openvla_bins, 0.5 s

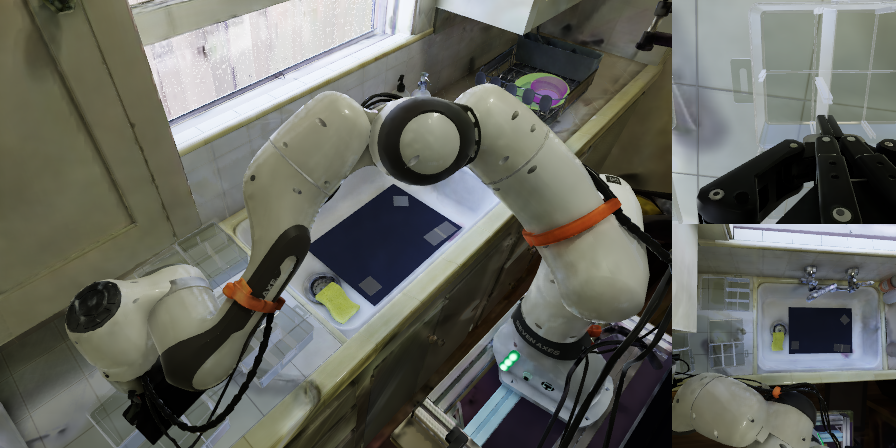R -297 328 775, -1 66 75, -62 58 -53, 1. Camera 868, 0 -69 -73

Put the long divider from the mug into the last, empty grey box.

128 126 126 128 127 127 0
